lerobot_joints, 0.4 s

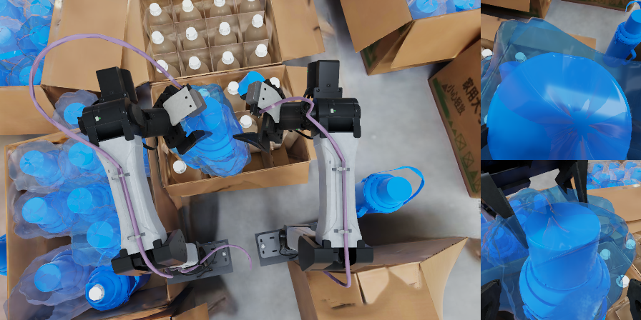R joints -10 86 95 -78 -64 -66, 308 -52 822, 31 86 -41, 94 -35 -1, 90. L joints 4 98 112 -90 48 72, 334 48 796, 21 -73 -65, -96 -28 1, 85. Camera 83 -5 1397, 22 -4 -97, -18 -98 0
{"right_j1.pos": -10.1, "right_j2.pos": 86.0, "right_j3.pos": 94.9, "right_j4.pos": -78.2, "right_j5.pos": -63.9, "right_j6.pos": -66.3, "right_grip.pos": 100, "left_j1.pos": 4.2, "left_j2.pos": 98.5, "left_j3.pos": 112.2, "left_j4.pos": -90.4, "left_j5.pos": 48.5, "left_j6.pos": 72.0, "left_grip.pos": 95}

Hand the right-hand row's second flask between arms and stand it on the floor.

{"right_j1.pos": -10.1, "right_j2.pos": 86.0, "right_j3.pos": 94.9, "right_j4.pos": -78.2, "right_j5.pos": -63.9, "right_j6.pos": -66.3, "right_grip.pos": 100, "left_j1.pos": 4.0, "left_j2.pos": 97.7, "left_j3.pos": 112.7, "left_j4.pos": -90.7, "left_j5.pos": 55.1, "left_j6.pos": 71.7, "left_grip.pos": 49}
